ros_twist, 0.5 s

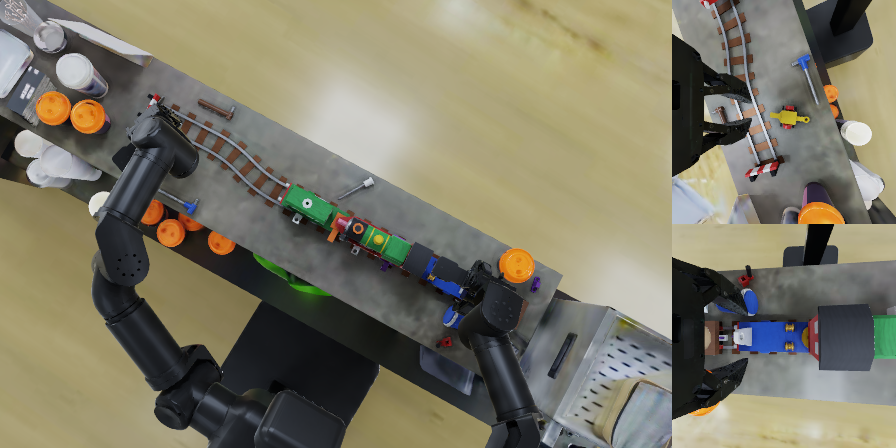R 513 -214 70, 0 0 -100, 100 7 0, 81. L 453 609 85, 8 4 -100, 29 96 6, 31. Camera 389 102 1438, 6 4 -100, 52 -85 0

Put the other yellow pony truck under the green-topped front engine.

right_twist: {linear: {x: 0.000, y: 0.000, z: 0.000}, angular: {x: 0.00, y: 0.00, z: 0.00}}
right_gripper: {position: 0.082}
left_twist: {linear: {x: -0.006, y: 0.014, z: -0.014}, angular: {x: 0.00, y: 0.02, z: -0.04}}
left_gripper: {position: 0.030}
